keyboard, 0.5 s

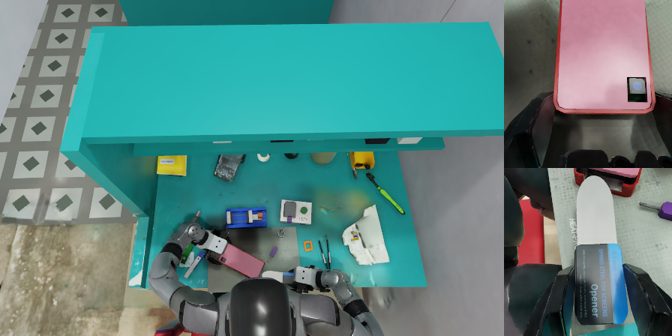R 145 1153 95, -71 70 8, 14 3 99, 35. L -79 1174 180, 59 74 -32, -46 -1 -89, 70. Camera 1188, 1 92 39, 100 -1 0

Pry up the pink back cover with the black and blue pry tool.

R> a2 f1 w25 q19 x11 L> x15
